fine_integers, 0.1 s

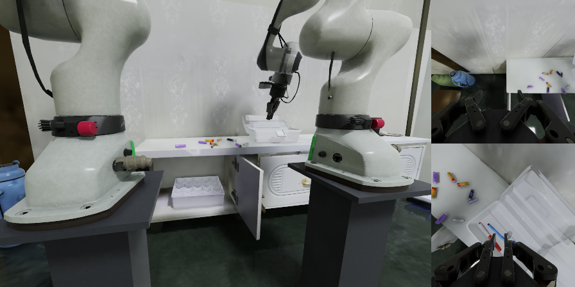R 481 -351 463, 30 9 -95, 67 -73 14, 24. L 346 364 721, 48 1 -88, 1 -100 0, 88. Camera -405 121 498, 96 -19 -19, -19 -98 0
48092,-35139,46309,28547,11475,4978,2376,34596,36390,72056,-30396,-165,-7785,8769

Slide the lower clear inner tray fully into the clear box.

48086,-36576,47300,29318,7408,4917,2371,34594,36387,72057,-30397,-163,-7784,8778
